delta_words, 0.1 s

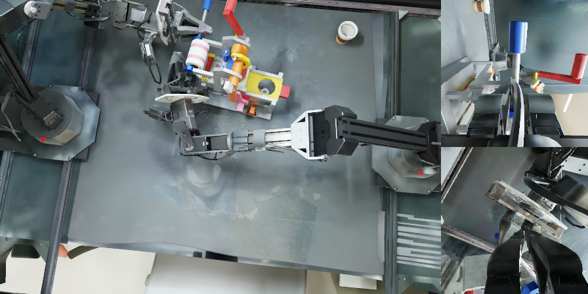R -100 778 371, -20 -10 97, -61 -77 -20, 0. L -27 755 424, 96 1 -28, 1 -100 0, 0. Camera 919, 1 98 19, 100 -1 0

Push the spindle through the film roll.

R left 6 down 3 near 5 tipaway 0 L down 3 tipaway 0
